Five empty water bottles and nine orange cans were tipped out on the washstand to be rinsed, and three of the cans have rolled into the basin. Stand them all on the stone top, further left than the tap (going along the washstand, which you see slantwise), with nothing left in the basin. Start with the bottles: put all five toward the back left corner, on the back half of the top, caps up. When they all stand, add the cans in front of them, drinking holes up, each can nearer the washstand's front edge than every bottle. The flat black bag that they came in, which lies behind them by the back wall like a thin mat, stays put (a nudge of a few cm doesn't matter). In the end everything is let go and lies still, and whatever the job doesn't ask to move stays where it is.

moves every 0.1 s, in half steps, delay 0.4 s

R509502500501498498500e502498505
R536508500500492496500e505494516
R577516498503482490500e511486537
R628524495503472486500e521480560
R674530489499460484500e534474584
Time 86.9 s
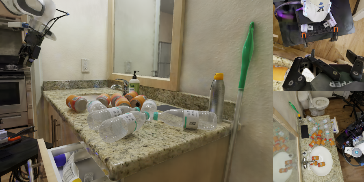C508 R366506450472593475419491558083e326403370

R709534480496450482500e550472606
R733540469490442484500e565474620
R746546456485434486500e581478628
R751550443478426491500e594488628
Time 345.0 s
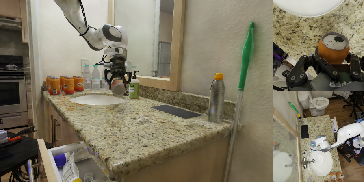C508 R477531459499593464597510521066e389421419

R500502522508494515490
R499504520507496513490
R502502519507496513490
R508496515507498508490
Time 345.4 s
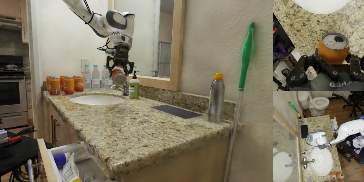C508 R477519458488595470594521528066e389421417

R512490511506500505490
R514488507
R511488505
R505492503
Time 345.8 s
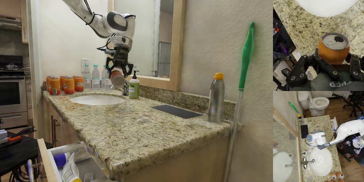C508 R476521460484594471592525530066e390422417

R499496502
hold
R496502498
R496502498
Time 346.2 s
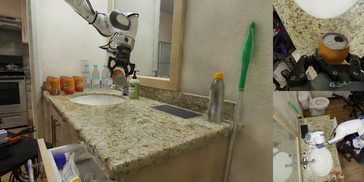C508 R478519461482595473592526530066e392424417

R496502498
R496502498
R496502498
R496502498
R496502498
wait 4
R501498498
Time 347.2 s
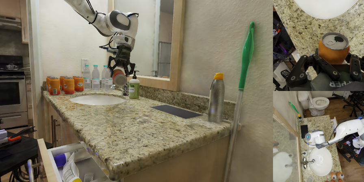C508 R478519461482595473592526531066e392424417

R502496496
R494500504502498501490e496494500
R472510520508494506490e494494499
R439524545518486518490e491490500
R401538573529476530490e487486498
R364546597541466539490e484482496
R332548612553460547490e480478495
R305542621562458549490e475474492
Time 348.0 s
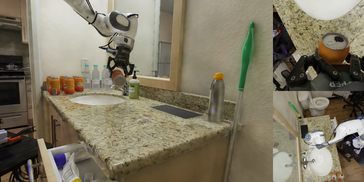C508 R476520462481595473591527531066e392424417

R286532623569460550490e471470490
R277520618573464550490e470468489
R275506609575468547490e466468487
R282496596577474543490e467466486
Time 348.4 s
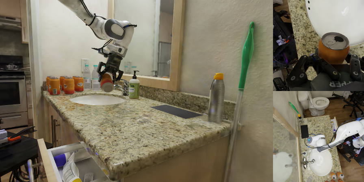C508 R455528478462592489578538550066e391423418

R292488584575482538490e465466485
R308484569571490531490e465466485
R330482553566496524490e465468485
R352482540558502518490e466468483
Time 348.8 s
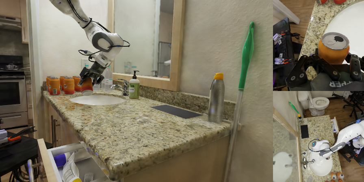C508 R420533499437577511556535575066e388421419

R378482528550506512490e468470484
R403484519539508506490e470474485
R432486511530506502490e473476487
R459486506521506497490e477480488
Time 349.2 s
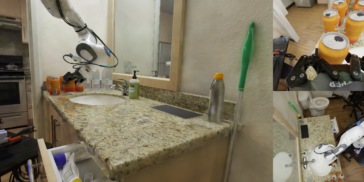C508 R390532511422555531546518587066e385418418

R482486504515504496490e483484489
R498484504512502495490
R504484504509502496490
R506484505507502495490
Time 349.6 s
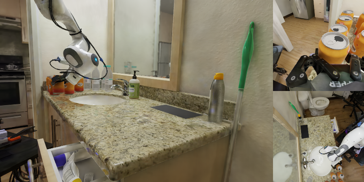C508 R374531514420542542548506587066e382416418

R506484505507500495490
R506484505507500495490
R504486504504500496490
R503492504
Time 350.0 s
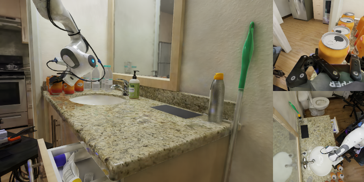C508 R372531514420541544549503587066e381415417

hold
hold
hold
hold
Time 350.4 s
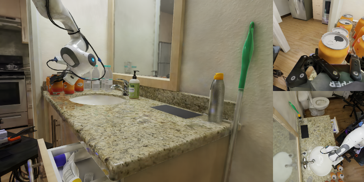C508 R373530515421541545549500587066e381414417

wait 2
R502518501
R502534501
R500542500
R499546502
R498542504
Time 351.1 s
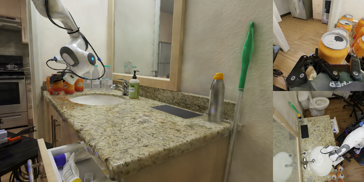C508 R372530515421542545549500587066e380414417

R500538504
R502532505
R503528504
R504522506
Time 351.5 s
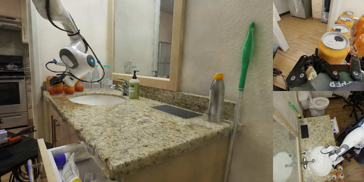C508 R372533514422542546550499587066e382415417

R504516506
R504514506
R504512506
R504512506
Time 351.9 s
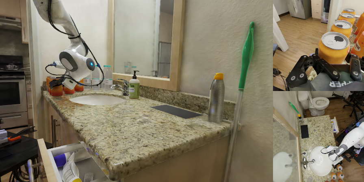C508 R372537514422542546551500586066e384417417

R504512506
R502508505500496500515
R503504504500498500515
R501504498500498500515
R500504496500500500509
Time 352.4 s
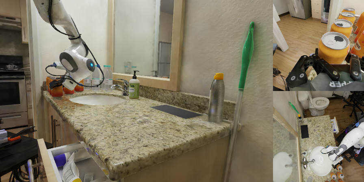C508 R372538514422542546550500586066e385418418

R512488490
R523472485
R539436477
R550402467
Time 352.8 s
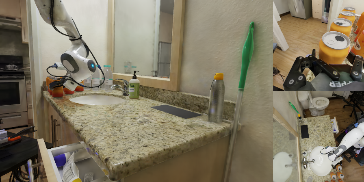C508 R373538515421541545549499587080e386419418

R551366461
R545344460
R532346463494500499500
R520356465492500498500
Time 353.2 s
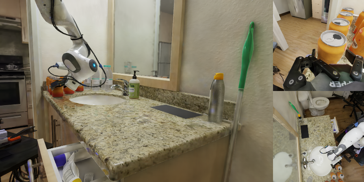C508 R375538515421541546550499587080e386419418

R505402473492500498500
R495442479491500500500
R490472484492502503500
R487486487494502504500
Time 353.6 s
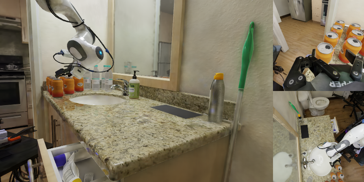C508 R384520512421539547549496587080e379412413

R487492487496502504500
R487492487496502504500
R490492488
R494492490
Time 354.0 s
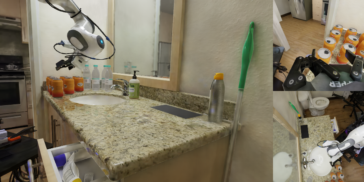C508 R386508510421542546549497587080e371407411

R495492493
R496494498
R497496501
hold
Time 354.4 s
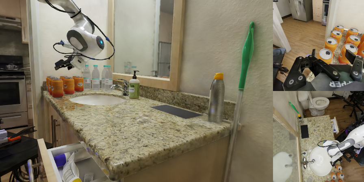C508 R385508509421541545549499587080e371407411

hold
R503500504
R503500504
R503500504
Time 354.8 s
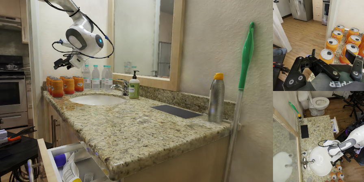C508 R384507508421542545549500587080e369406411

R503500504
R503502504
hold
hold
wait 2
